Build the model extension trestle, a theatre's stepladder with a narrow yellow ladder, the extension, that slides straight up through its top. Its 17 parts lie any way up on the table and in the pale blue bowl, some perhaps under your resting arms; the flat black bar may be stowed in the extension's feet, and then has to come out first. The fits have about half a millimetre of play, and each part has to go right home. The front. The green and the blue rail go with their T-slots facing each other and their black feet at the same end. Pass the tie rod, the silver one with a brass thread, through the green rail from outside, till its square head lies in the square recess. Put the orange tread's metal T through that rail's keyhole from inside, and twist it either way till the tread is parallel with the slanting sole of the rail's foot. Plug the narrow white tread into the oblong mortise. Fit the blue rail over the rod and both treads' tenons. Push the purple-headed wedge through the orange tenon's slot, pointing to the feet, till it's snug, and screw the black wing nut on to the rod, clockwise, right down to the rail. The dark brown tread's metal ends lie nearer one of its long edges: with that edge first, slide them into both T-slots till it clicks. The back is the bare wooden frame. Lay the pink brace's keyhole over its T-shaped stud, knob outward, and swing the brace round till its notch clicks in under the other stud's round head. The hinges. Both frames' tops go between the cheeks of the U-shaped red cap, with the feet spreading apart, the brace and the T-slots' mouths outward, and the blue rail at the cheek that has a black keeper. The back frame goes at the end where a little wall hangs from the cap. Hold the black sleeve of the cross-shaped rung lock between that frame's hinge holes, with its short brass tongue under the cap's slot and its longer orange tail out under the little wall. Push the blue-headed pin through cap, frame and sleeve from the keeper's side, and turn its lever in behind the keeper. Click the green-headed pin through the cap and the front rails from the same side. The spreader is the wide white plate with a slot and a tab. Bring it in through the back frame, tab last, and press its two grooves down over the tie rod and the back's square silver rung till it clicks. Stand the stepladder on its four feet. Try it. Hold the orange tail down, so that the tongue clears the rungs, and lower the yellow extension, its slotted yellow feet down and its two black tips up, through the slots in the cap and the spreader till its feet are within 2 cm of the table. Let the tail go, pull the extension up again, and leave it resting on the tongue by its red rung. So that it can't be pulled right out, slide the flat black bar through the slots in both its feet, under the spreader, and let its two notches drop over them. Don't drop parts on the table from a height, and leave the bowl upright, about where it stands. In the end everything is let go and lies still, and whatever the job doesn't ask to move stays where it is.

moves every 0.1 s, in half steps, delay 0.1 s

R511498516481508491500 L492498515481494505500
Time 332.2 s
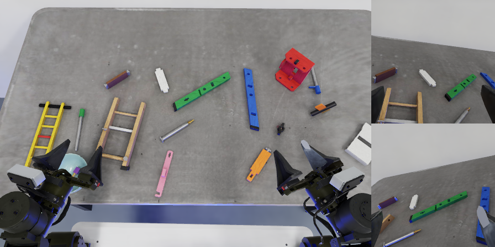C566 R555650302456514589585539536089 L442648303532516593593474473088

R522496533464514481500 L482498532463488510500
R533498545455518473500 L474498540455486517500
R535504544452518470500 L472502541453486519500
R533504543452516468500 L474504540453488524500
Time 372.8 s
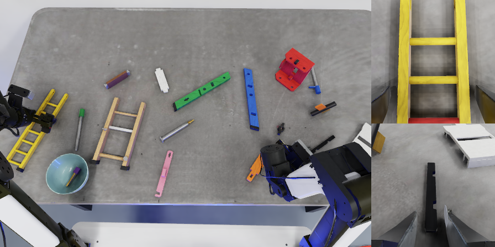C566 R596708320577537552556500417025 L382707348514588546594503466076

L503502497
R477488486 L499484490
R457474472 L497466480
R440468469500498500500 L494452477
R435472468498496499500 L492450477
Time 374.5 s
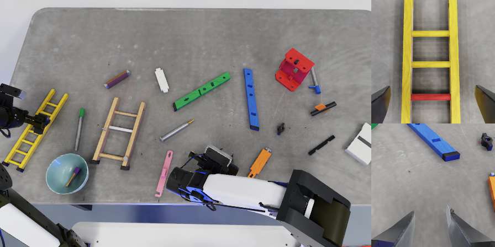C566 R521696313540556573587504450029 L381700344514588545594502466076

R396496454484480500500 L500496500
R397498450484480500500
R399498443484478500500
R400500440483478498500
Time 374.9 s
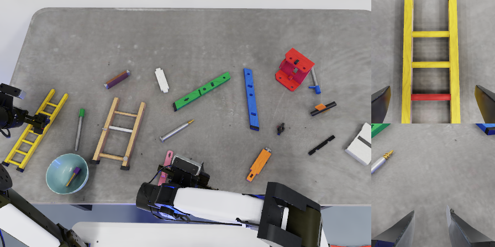C566 R499695304527563573593503463029 L381699344514588545594502466076

R405502441483478498500
R411508442482480497500
R435518460486484496500
R457528481488486495500
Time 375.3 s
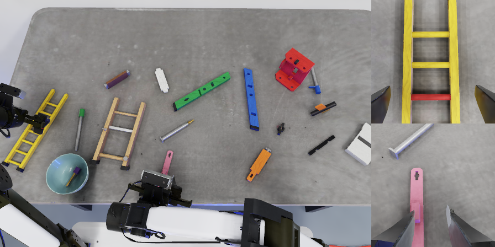C566 R481695293516569570597503475029 L381699344514588545594502466076

R482520497492492494500
R492508500497496497500
hold
R502504501
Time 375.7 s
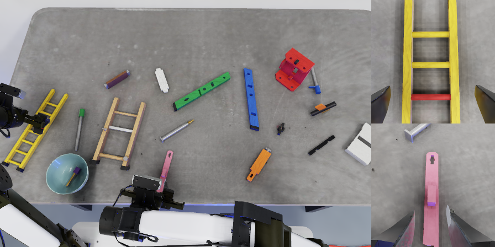C566 R478698293515571569597502478029 L381699344514588545594502466076

R502504501
R502502501
R504502501
R504502501
R504502501
R504502501
R504502501
R504502501
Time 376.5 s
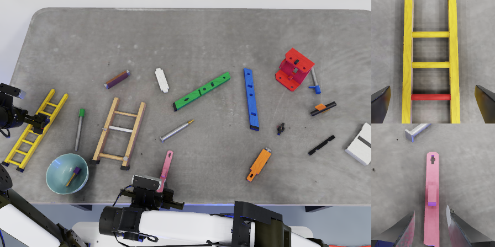C566 R479698293515571569598501478029 L381699344514588545594502466076

hold
hold
hold
R504514515
R505526526498502499500
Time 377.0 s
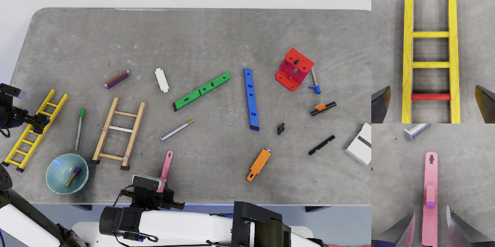C566 R479698293515571569598500478029 L381699344514588545594502466076

R504524524
R503520518
R499518513
R500518515
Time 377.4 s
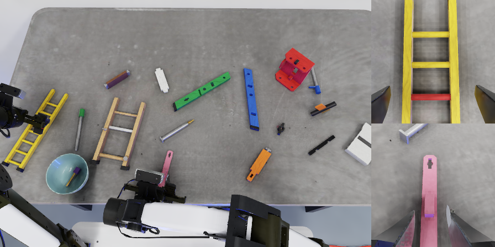C566 R480703298517571569597499477029 L381699344514588545594502466076

R501516512
R500514508
R500512508
R500514508
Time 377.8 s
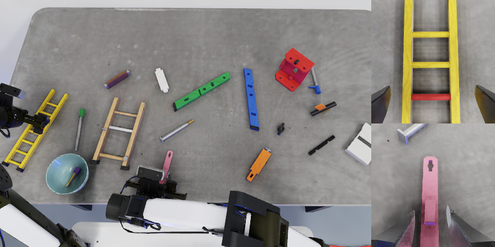C566 R481705300516571569597499477029 L381699344514588545594502466076

R501514510
R500512508
R499506504
hold
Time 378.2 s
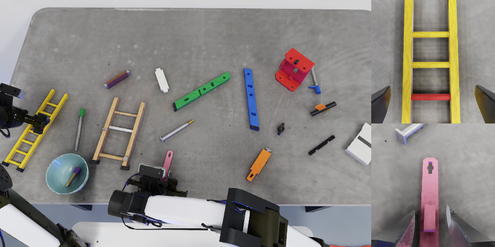C566 R481706301517571569597499477029 L381699344514588545594502466076

R499504498500500500471
R499504498500500500471
R499502498500500500484
R498502499500500500492
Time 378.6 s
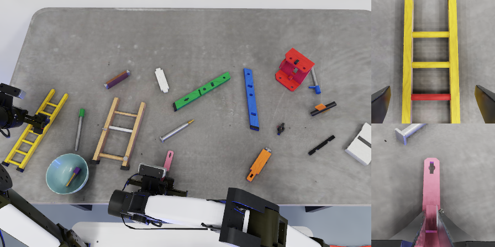C566 R481706301517571568597499477009 L381699344514588545594502466076

R498502499500500500492
R498502499500500500492
hold
hold
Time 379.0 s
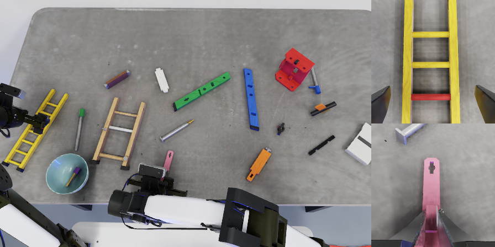C566 R481706301517571568597498477009 L381699344514588545594502466076

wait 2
R498478499
R499454498
R499422502491494498492
R496398507485488498492
R488418518473476493492
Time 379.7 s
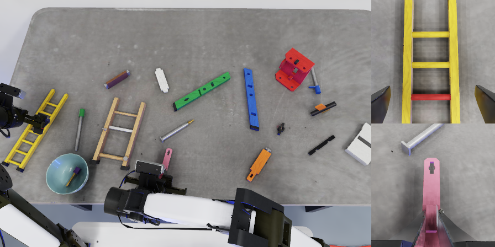C566 R480694302515574566598498480009 L381699344514588545594502466076

R482446524464464489492
R473478524461454488492
R465488524463448494492
R455494525468444498492
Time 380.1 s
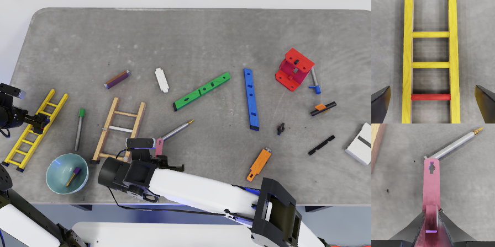C566 R474687307503587548599491510009 L381699344514588545594502466076

R450496528474442503492
R448492531479440508492
R446490531484438511492
R447486533489438513492
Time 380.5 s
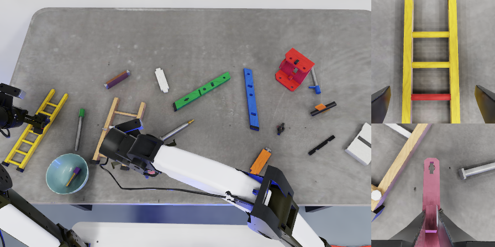C566 R467686313485593534589498545009 L381699344514588545594502466076

R445484534494436516492
R448480535499436519492
R448478537504438522492
R450478537510438522492
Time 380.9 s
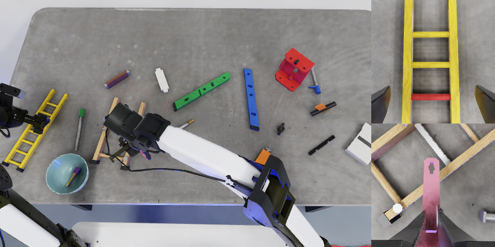C566 R459684320465591523566507574009 L381699344514588545594502466076

R450478537513440523492
R450486537517440524492
R452490538520442526492
R456520535522446525492
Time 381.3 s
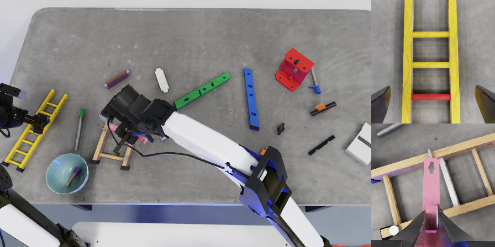C566 R453684326450585516540506591009 L381699344514588545594502466076

R457544533522452525492
R468554519513468517492
R480548510508482512492
R486518502505492509492
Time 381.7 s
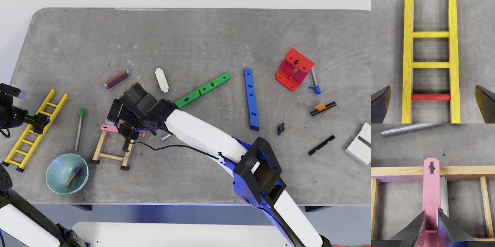C566 R449696330440579511520501598009 L381699344514588545594502466076

R486496502503496510492
R492494500
R494494500
R494494500
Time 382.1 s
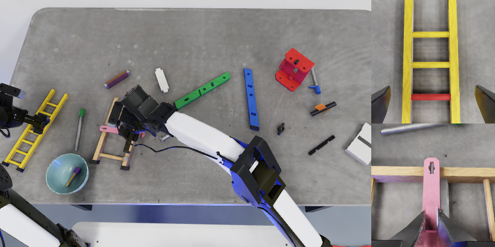C566 R448696331439578512520501598009 L381699344514588545594502466076

R494494500
R494492500
R494492500
R494492500
R496492499
R496492499
R494492500
R494492500
R496492499
R496492499
R494492500
R494492500
R496492499
R496492499
R494492500
R494492500
R496492499
R496492499
R494492500
R494492500
R496492499
R496492499
R494492500
R494492500
R496492499
R494492502500496506492
R490490503500496508492
R490490503500496506492
R492492500500498506492
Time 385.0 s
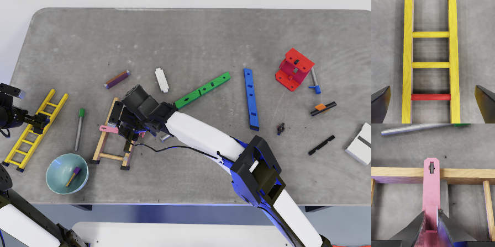C566 R448696331438577511519501598009 L381699344514588545594502466076

R494490500
R494490500500498506492
R494486500502496506492
R494488500502496506492
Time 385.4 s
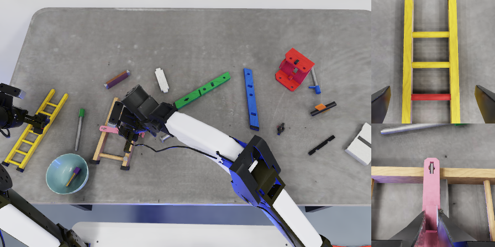C566 R448697331438578511519501598009 L381699344514588545594502466077

R494486500500498506492
R494486500500498506492
R494486500500498506492
R492486500500498506492
R492486500500498506492
R492486500500498506492
R492486500500498506492
R492486500502498506492
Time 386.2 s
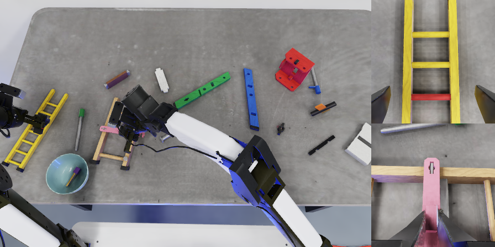C566 R448697331437577511518501598009 L381699344514588545594502466077

R494488500
R496490501
R498492501
R498494501
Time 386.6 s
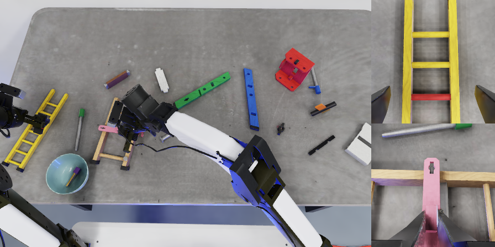C566 R448696331437577511518501598009 L381699344514588545594502466077

R498494501
R498492499
R498494499
R498494501
R498494501
R498494499
R498494499
R500498500
R502502499
R502502499
R502502501
R504504499500500506492
R504506499500500508492
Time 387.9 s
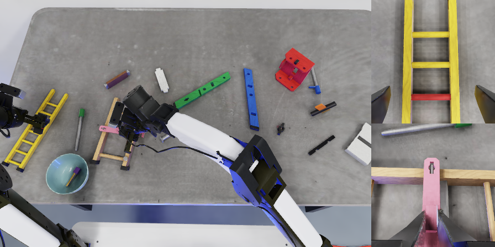C566 R448697331436576512518500598009 L381699344514588545594502466077

R502506499501500510492
R498504501501500512492
R498502501501500510492
R500504500
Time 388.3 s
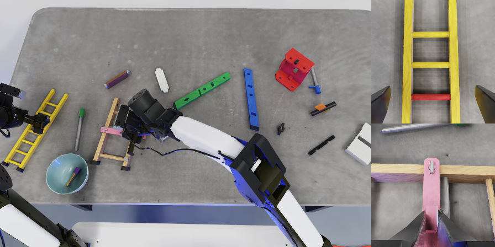C566 R449700331432572512518501598009 L381699344514588545594502466077

R503508497499500502492
R503510497
R505514496497502497492
R509518493496502495492
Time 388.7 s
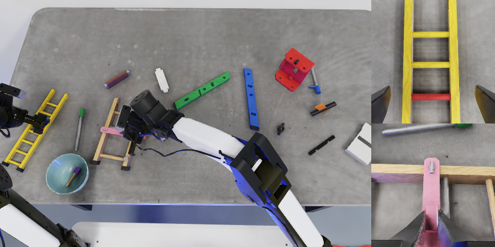C566 R449700331431571512518501598009 L381699344514588545594502466077

R512522492494502493492
R514526492493502491492
R500500500500500500492
R500500500
R502504499
R502504499
R500504492499516498492
R497504482499532498492
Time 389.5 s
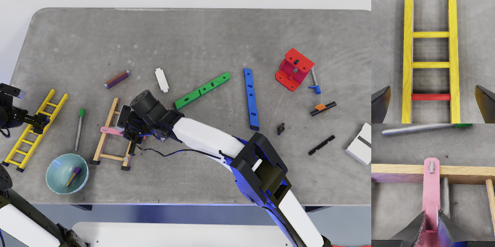C566 R449700330431571516523500597009 L381699344514588545594502466077

R494504479498544499492
R492504479498546501492
R491504482498546501492
R491504482498546501492
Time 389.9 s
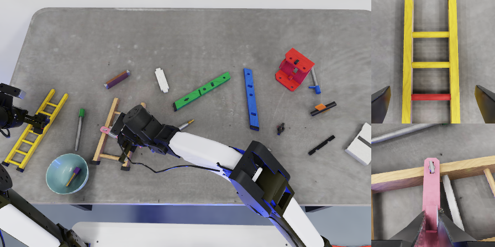C566 R446700326438571534548500588010 L381699344514588545594502466077

R496504487496530501492
R497504488496528501492
R495504491498528499492
R495504489499530498492
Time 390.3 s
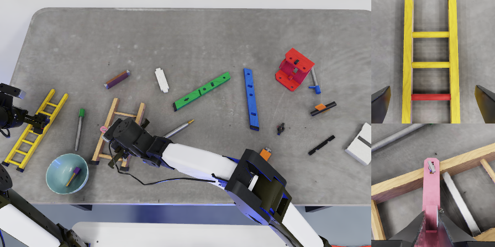C566 R445700324445571544563500578010 L381699344514588545594502466077

R495504491498528499492
R495504491498526501492
R496504493499524498492
R496504493499522498492
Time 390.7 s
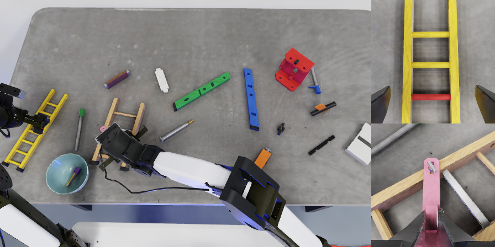C566 R443700323451571551572501569010 L381699344514588545594502466077

R499504496499514498492
R501504498500508500492
R504504499
R504504499
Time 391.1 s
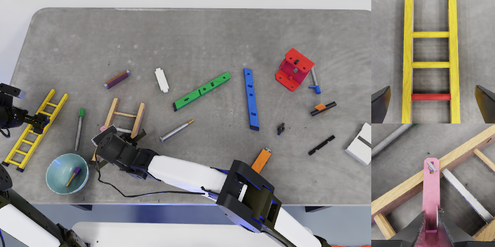C566 R443700322454571553576501565010 L381699344514588545594502466077

R502504499
R504504499
R504504499
R504504499
R504504499
R504504499
hold
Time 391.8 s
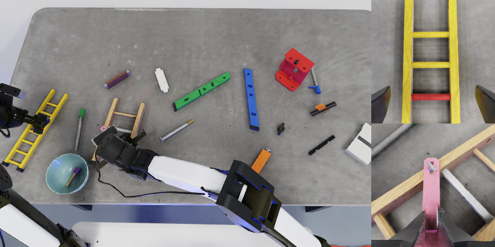C566 R443700322454571554576501564010 L381699344514588545594502466077

R502504499
hold
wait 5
R502502499499500498514 L530500490496520507500
R502502499499500498514 L559500480492540515500
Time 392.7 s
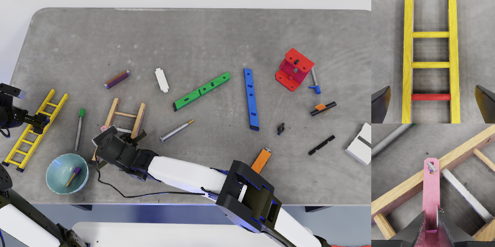C566 R443700322455571554577501564011 L382699344514588545593504463077

R513480486500500500511 L579502470489552520500
R520452474 L580504465487554520500
R544438465 L575500465487554520500
R561430466 L575496465488556518500
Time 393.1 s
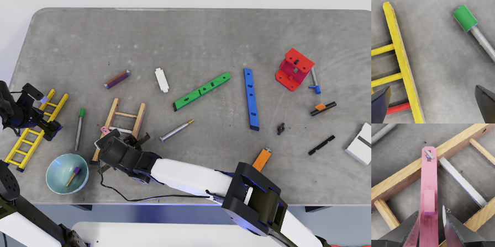C566 R451695316457573552577499564022 L399697339517593533571511431077

R587444476 L573494463488556518500
R600458479504500505500 L573492463488556518500
R603462484 L572490461488556518495
R597460483502498506500 L572488459488556516495
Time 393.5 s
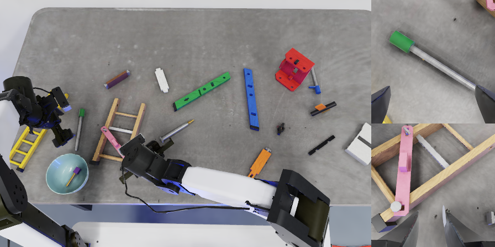C566 R472689310458574552578499563022 L412694334517596522541514410074

R572462484504498507500 L569486458488556516500
R554466487504496507500 L567484457490556515500
R526476495504496505500 L565484457490556515500
R505480503504498505500 L562486456490556517500
